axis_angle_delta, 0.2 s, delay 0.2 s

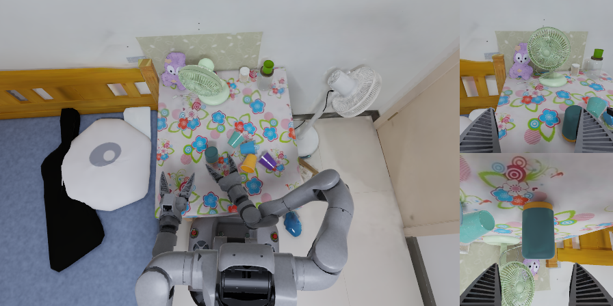R 441 104 132, 81 46 -36, -50 87 0, 103. L 339 262 243, 94 1 -35, 1 -100 0, 119. Camera 49 47 1363, 33 0 -94, 4 -100 1

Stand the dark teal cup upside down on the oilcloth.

right position: -0.1 0.3 0.3; rotation: 0.45 -0.53 0.72 0.5; gripper: 10.4
